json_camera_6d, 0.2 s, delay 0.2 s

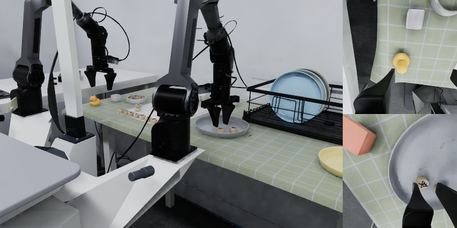R 163 26 1011, 1 95 30, 86 -16 48, 37. L -302 -122 1311, 0 95 31, 80 18 -57, 99. Camera 372, 0 -95 -30
{"right": {"position": [0.163, 0.026, 1.011], "rotation": [-0.503, -0.257, 0.825, 0.864, -0.161, 0.476], "gripper": 0.037}, "left": {"position": [-0.302, -0.122, 1.311], "rotation": [0.594, -0.245, 0.766, 0.804, 0.183, -0.565], "gripper": 0.099}}

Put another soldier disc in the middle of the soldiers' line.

{"right": {"position": [0.161, 0.031, 1.013], "rotation": [-0.510, -0.255, 0.821, 0.860, -0.157, 0.485], "gripper": 0.038}, "left": {"position": [-0.302, -0.122, 1.311], "rotation": [0.595, -0.243, 0.766, 0.804, 0.185, -0.565], "gripper": 0.099}}
